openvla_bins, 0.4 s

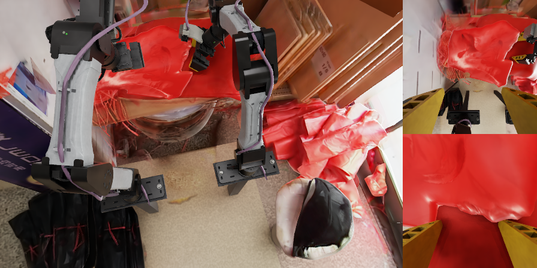R -28 -282 961, -59 30 75, 8 -90 42, 94. L -223 -185 701, -11 -10 99, 98 -19 9, 94. Camera 1313, 0 -38 -93

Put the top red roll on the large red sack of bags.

163 119 77 126 147 166 255 128 128 128 128 128 128 255
